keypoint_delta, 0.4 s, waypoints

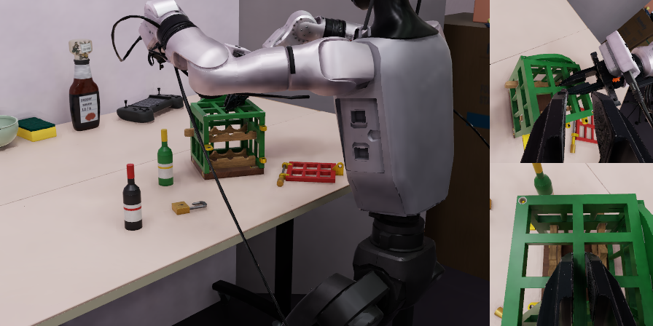R -32 328 1326, -68 70 -20, -29 0 96, 10. L -85 228 1260, 34 42 84, 82 -56 -5, 19. Camera 466, 0 32 95, 100 0 0

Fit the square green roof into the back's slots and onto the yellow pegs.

R501501500502500488495500512 L500500500496503500503497500
